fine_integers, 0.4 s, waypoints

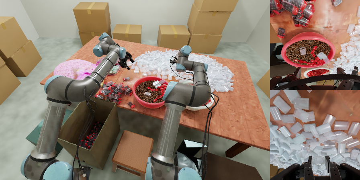R 990 -401 166, 59 2 -81, -19 98 -11, 35. L 779 6 275, -16 -69 -70, 95 -31 10, 88. Camera -129 -55 952, 69 3 -73, 4 -100 0
98986,-40112,16601,-2857,24946,-660,3531,77894,635,27529,20539,14256,-7677,8760

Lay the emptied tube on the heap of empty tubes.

106928,-43849,11811,1171,23225,-690,1618,77893,635,27529,20525,14267,-7663,8760
